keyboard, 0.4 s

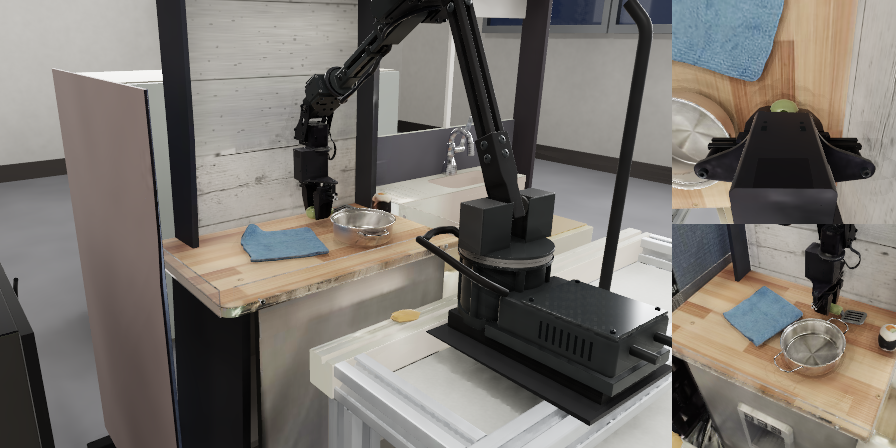R -27 264 869, 0 100 0, -56 0 83, 23. Camera 290, 0 32 95, 100 0 0

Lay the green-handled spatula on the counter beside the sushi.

> d1 f10 w1 x23
